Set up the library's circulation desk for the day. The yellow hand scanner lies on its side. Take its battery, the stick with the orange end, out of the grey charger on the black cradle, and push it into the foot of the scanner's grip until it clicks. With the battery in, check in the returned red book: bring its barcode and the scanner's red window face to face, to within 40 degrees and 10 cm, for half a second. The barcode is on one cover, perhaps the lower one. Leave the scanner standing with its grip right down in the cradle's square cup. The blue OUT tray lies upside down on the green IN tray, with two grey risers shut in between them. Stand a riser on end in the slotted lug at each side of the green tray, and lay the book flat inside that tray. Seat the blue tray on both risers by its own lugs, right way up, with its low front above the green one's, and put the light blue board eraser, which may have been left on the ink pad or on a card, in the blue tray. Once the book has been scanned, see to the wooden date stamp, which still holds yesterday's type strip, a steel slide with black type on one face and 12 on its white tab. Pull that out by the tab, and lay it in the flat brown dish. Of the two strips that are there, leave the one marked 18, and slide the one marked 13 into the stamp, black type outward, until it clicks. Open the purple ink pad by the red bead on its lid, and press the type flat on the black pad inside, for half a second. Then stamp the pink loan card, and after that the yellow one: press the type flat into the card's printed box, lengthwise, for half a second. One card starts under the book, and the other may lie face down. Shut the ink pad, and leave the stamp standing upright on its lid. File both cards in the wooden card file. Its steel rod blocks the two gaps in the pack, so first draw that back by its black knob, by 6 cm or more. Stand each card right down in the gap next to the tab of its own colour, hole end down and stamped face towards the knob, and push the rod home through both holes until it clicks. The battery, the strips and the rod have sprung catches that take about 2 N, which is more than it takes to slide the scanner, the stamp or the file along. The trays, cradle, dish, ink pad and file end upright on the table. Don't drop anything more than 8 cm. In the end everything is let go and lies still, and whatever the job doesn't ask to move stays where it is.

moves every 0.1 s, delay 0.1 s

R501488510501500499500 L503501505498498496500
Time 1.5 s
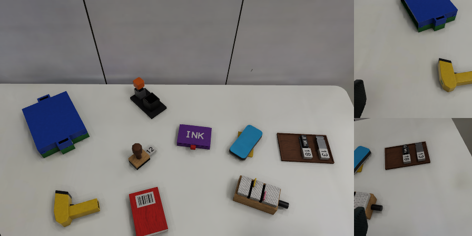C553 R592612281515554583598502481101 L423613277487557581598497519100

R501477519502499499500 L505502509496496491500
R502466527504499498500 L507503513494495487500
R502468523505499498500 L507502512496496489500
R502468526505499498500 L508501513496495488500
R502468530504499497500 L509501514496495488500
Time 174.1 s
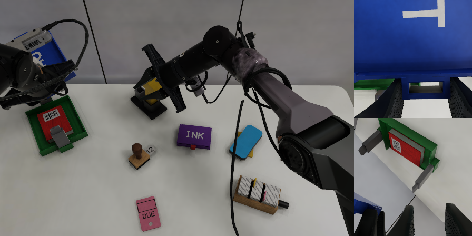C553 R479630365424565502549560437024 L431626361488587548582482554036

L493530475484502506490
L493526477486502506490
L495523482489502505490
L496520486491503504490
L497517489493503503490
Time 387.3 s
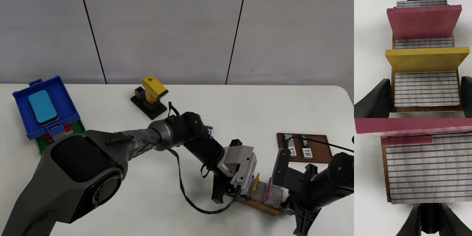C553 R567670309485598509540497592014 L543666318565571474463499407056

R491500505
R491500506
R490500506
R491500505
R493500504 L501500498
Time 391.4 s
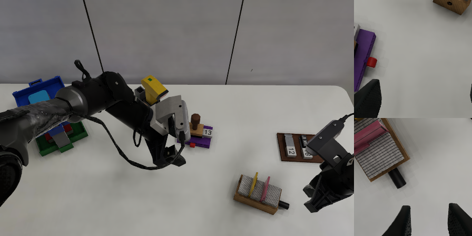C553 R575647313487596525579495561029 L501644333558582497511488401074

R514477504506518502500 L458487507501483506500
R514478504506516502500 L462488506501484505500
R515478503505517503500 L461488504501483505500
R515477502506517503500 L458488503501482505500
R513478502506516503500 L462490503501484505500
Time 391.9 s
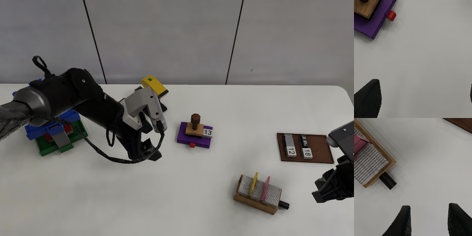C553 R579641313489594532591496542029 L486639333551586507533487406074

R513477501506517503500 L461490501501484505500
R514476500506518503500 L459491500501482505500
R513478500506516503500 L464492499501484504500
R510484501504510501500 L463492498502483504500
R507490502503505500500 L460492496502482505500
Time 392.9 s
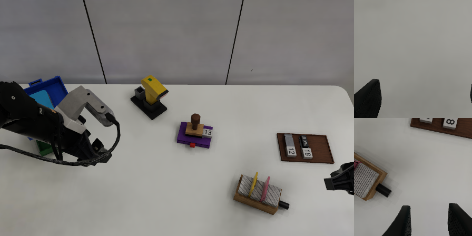C553 R584633312493591541598499519029 L458633327535591524572490432074

R502497501 L463495490503481504500
R501499501 L469496492503485504500
L468496490503483504500
L465497487503481504500
L472497490503485503500
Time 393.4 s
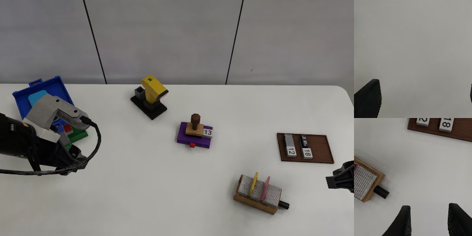C553 R585632313494591542598498518029 L446632321525592531586493450074

L472498490504485503500
L474498490504486504500
L474498489504486504500
L480498494503490503500
L484498496503491502500
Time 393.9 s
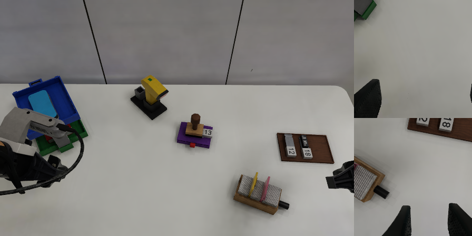C553 R585632313494591542598498518029 L437632314515592535595497468074

L486498496504492502500
L486499496504492503500
L487499497504493503500
L488498498503494503500
L489498499503494502500
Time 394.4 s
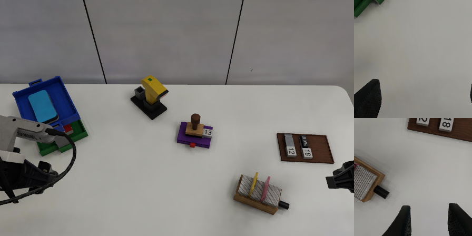C553 R585632313494591542598498518029 L433632311510592538598498479074

L489498499503495502500
L489499498503495502500
L491498500503496502500
L494498502503498502500
L496497503503499502500
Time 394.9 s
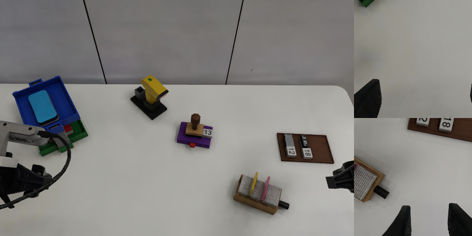C553 R585632313494591542598498518029 L430632309507592538599499485074

L496497504503500502500
L496497504503500502500
L497498504503500502500
L497498503503500502500
L498499502
hold
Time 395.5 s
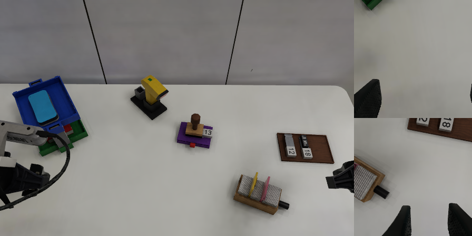C553 R585632313494591542598498518029 L429632310505591541599501485074

hold
hold
hold
hold
hold
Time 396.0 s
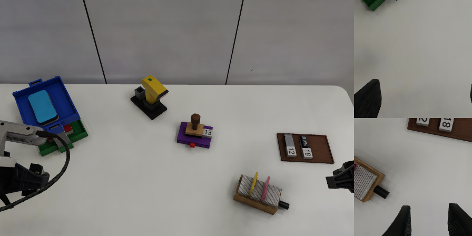C553 R585632313494591542598498518029 L429632310505591541599501486074

hold
hold
hold
hold
hold
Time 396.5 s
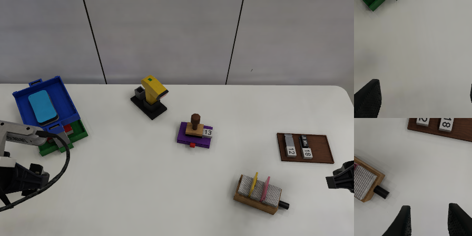C553 R585632313494591542598498518029 L429632310505591541599501486074

hold
hold
hold
hold
hold
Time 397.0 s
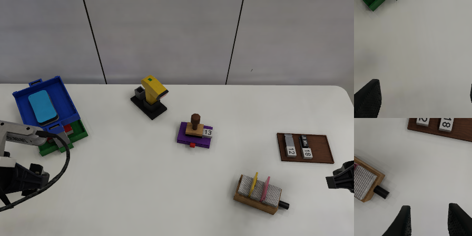C553 R585632313494591542598498518029 L429632310505591541599501486074

done
